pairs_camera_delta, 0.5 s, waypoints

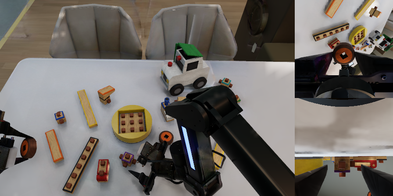R -35 211 711, -83 2 56, -39 70 -60, 61. L -310 127 559, 61 19 77, 19 -98 8, 51. Camera 702, 0 -64 -76

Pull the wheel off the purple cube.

R: position x=+172 y=-72 z=-53 rotation rx=+0.7 ry=-0.7 rz=+0.1 grip=+2 | L: position x=+5 y=+84 z=+55 rotation rx=-8.1 ry=-11.3 rz=+32.4 grip=-40
